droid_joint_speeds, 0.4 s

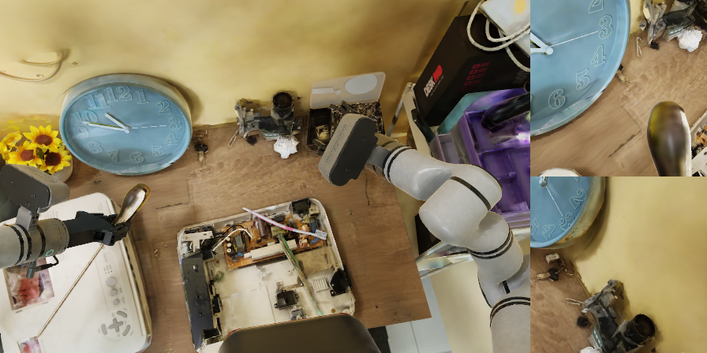R joints 32 99 -86 -122 -144 -92 156, 447 -157 247, 69 27 -68, 69 -54 49, 64. L joints -21 -94 62 99 114 109 -159, 348 244 179, 30 -45 -84, -61 -77 19, 25. Camera 109 12 962, 34 -5 -94, -16 -99 0

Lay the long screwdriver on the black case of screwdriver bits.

[0.20, -0.17, -0.07, -0.06, 0.22, -0.16, -0.20, 0.00, -0.36, -0.01, 0.20, -0.22, -0.07, 0.01, -0.18, 1.00]
